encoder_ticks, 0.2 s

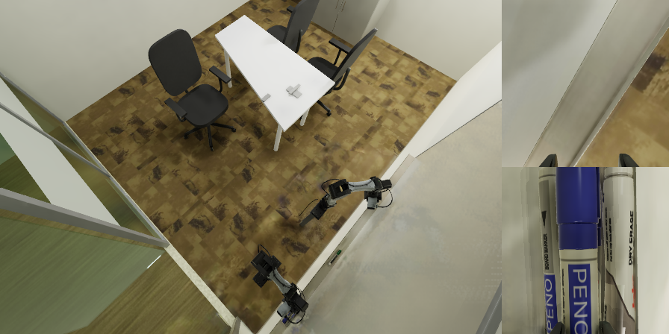R joints 0 67 28 -22 22 90, 256 -374 50, 45 -38 -81, -87 0 -48, 15. L joints 54 80 68 -63 24 112, 221 500 163, 47 -4 -88, -78 -49 -39, 27. Camera -92 -374 1735, -27 29 -92, 72 69 0
2047,2810,2367,1795,2300,3072,15,2666,2954,2818,1332,2322,3325,27

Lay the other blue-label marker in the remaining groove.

2047,2830,2353,1834,2300,3068,10,2666,2954,2818,1332,2322,3325,28
